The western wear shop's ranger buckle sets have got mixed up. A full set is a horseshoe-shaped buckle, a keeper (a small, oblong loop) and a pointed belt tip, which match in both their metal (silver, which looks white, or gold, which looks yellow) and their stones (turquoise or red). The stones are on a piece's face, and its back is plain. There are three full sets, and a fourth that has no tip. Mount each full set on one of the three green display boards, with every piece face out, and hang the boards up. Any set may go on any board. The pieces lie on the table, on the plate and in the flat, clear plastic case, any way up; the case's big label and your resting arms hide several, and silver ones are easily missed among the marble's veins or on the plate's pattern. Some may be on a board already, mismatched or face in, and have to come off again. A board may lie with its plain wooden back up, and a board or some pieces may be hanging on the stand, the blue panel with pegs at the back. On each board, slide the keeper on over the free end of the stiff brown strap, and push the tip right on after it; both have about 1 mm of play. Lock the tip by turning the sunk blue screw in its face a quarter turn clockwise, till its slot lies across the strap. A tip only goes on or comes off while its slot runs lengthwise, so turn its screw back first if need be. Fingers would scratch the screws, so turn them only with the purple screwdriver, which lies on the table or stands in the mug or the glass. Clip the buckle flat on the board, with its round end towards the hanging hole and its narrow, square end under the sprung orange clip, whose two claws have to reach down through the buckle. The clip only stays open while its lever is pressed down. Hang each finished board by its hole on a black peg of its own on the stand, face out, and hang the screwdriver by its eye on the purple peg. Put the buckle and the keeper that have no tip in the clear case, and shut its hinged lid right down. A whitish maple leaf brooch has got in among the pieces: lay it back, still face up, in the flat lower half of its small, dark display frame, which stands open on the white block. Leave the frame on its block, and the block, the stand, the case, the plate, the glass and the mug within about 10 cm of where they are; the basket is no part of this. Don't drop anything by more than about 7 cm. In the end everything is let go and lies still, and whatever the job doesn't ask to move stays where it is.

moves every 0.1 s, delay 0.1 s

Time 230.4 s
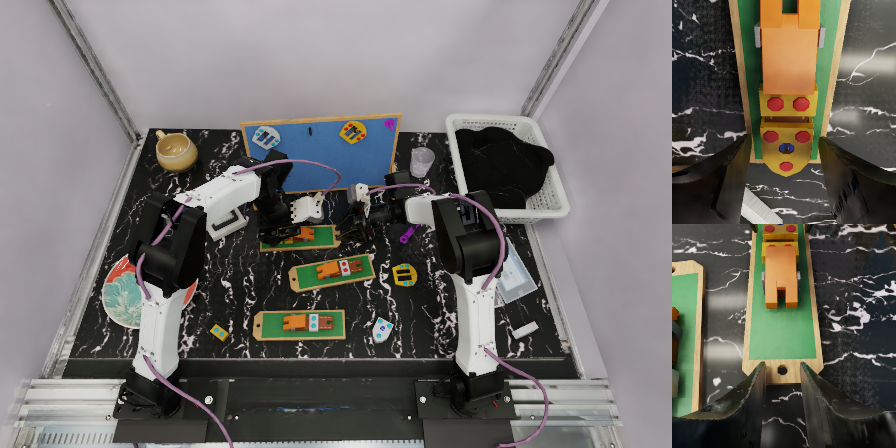C557 R505716383404528494493499600025 L468717381525597503507502400053

R503515497497502495500 L503500500
R503515497497501495500 L503500500
R503515497497502495500 L503500500
R503515497497502495500 L502500500
R502510497497501496500 L498487495498501500500
R501505497498500498500 L495474490496501501500
R501494498 L497460495498501500500
R502483500499501498500 L500452500501501498500
R504480509497508492500 L500462499502501498500
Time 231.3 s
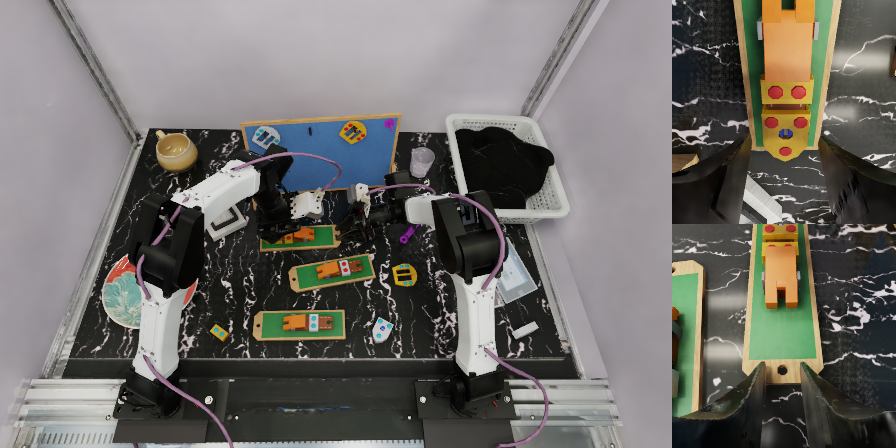C557 R505716383404528494493499600025 L468712381525597502507501400053

R507476518496515486500 L499474496
R510471529492527481500 L497486493
R512466537489537479500 L498492495
R512457543487546484540 L498493497
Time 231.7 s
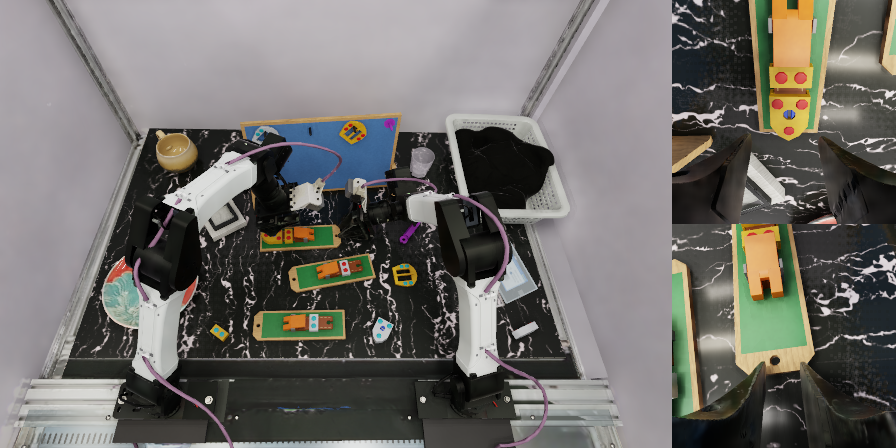C557 R507716386408540503507508599025 L468705381525597504507502400053

R511450546488552489540 L499493498
R512441548489557497540 L500494499
R513436547491561504522 L500495500
R514428545494562512516
